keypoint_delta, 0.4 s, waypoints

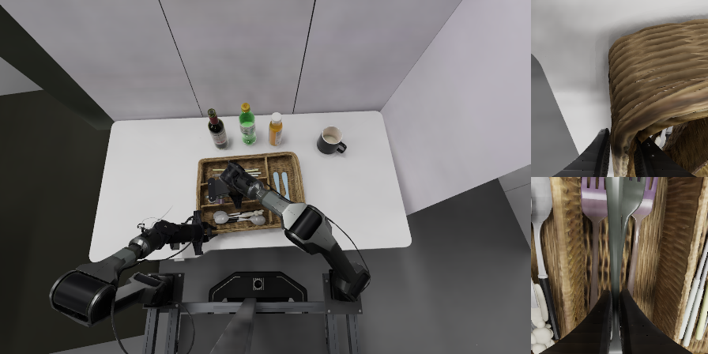R -102 934 283, -5 100 5, -14 -6 99, 5. L -182 944 142, 52 84 16, -9 -13 99, 17. Camera 1012, 1 94 35, 100 -1 0

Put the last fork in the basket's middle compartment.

R498526502500499502501500492 L500501500502500491501498510
